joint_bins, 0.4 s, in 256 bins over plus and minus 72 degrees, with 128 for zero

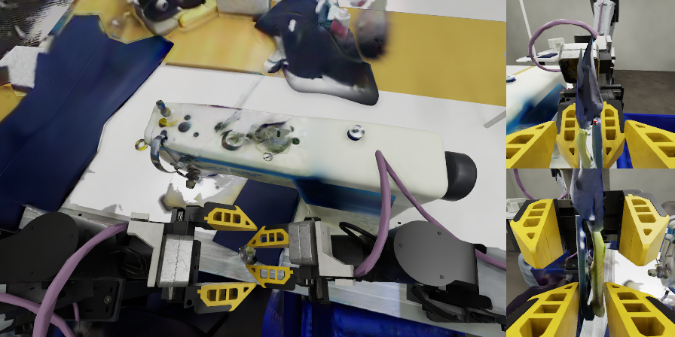R joints 75 85 32 50 -14 0, 73 15 221, 2 100 -6, 100 -2 0, 22. L joints -71 71 29 42 20 0, 72 24 260, -2 -100 -1, -100 2 -1, 59. Camera 56 4 563, 39 4 -92, 0 -100 -4

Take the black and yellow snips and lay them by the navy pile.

128 128 128 128 128 128 30 128 130 126 132 128 128 33
